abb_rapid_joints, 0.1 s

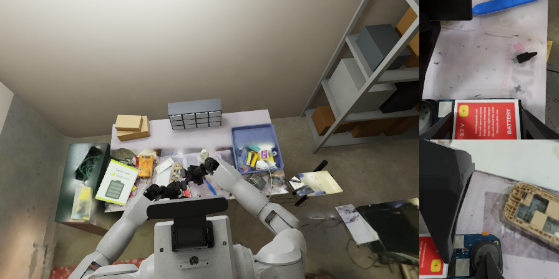R joints -18 -24 45 89 10 -18 64, 466 65 26, -11 71 -70, 99 16 1, 0. L joints -2 39 -32 -107 -3 24 51, 402 71 24, 12 -69 -71, -99 -16 0, 56. Camera 16 -48 1325, 47 -3 -88, -10 -99 -2
T_ROB_R: MoveAbsJ [-18.4,-24.0,44.9,88.9,10.1,-17.9,64.3], vmax, fine, tool0;
T_ROB_R: g_MoveTo 0.0;
T_ROB_L: MoveAbsJ [-1.7,39.1,-31.9,-106.7,-2.9,24.4,50.7], vmax, fine, tool0;
T_ROB_L: g_MoveTo 56.3;

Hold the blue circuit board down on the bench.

T_ROB_R: MoveAbsJ [-18.1,-24.1,45.0,88.5,10.4,-17.9,63.8], vmax, fine, tool0;
T_ROB_L: MoveAbsJ [-1.8,38.7,-32.2,-105.9,-3.0,23.6,50.3], vmax, fine, tool0;
T_ROB_L: g_MoveTo 46.3;
